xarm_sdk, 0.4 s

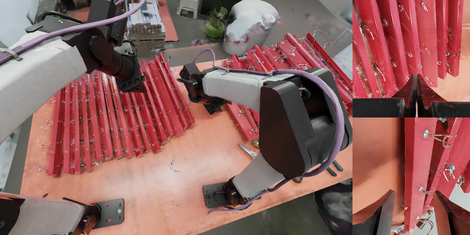R 316 -278 63, 25 -71 -66, 22 -62 75, 44. L 356 33 165, 39 -32 -86, 9 -92 39, 0. Camera 61 -12 553, 41 -11 -90, -14 -99 6
right.set_servo_cartesian([316.3, -278.2, 63.3, 131.1, -0.1, 19.5])
right.set_gripper_position(428)
left.set_servo_cartesian([356.0, 33.1, 164.8, 155.9, -19.1, 14.1])
left.set_gripper_position(0)

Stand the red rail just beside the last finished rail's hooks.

right.set_servo_cartesian([317.7, -283.6, 56.6, 123.8, -1.3, 20.1])
right.set_gripper_position(431)
left.set_servo_cartesian([355.5, 43.5, 196.6, 154.9, -23.6, 13.4])
